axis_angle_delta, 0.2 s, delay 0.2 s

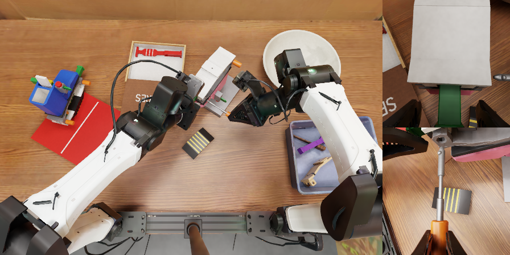R 287 -100 189, -3 69 -73, 70 -51 -50, 13. L 330 20 184, 58 -41 -71, -57 -82 1, 43. Camera 55 23 816, 30 -1 -95, 0 -100 1

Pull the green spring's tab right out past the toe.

right position: 0.0 0.0 0.0; rotation: 0.94 0.07 0.32 0.1; gripper: 0.0
left position: 0.0 -0.1 -0.1; rotation: -0.51 0.61 -0.61 0.3; gripper: 3.8
